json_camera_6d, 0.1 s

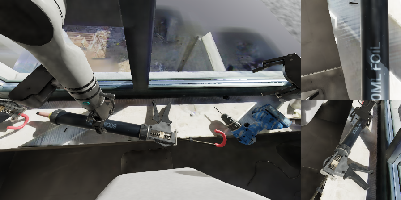R 309 -52 287, -70 28 66, -22 -96 17, 64. L -157 74 378, -9 54 84, 15 -82 55, 63. Camera 501, 6 -40 -92
{"right": {"position": [0.309, -0.052, 0.287], "rotation": [-0.681, 0.023, -0.732, -0.217, -0.961, 0.171], "gripper": 0.064}, "left": {"position": [-0.157, 0.074, 0.378], "rotation": [-0.984, -0.178, 0.005, 0.152, -0.823, 0.548], "gripper": 0.063}}

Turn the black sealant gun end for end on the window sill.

{"done": true}
